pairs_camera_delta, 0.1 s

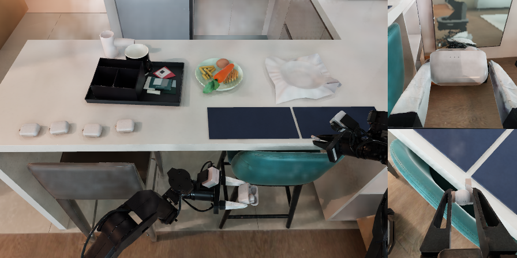R 389 36 851, -54 -12 83, 72 -58 39, 23. L 139 183 769, 99 5 -11, -11 77 -63, 60. Camera 749, 1 -62 -79

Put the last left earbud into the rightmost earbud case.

R: position x=-18 y=+8 z=-14 rotation rx=-0.3 ry=-1.0 rz=-3.4 grip=-23 | L: position x=+0 y=-2 z=-1 rotation rx=+0.2 ry=+0.0 rz=-0.3 grip=-40
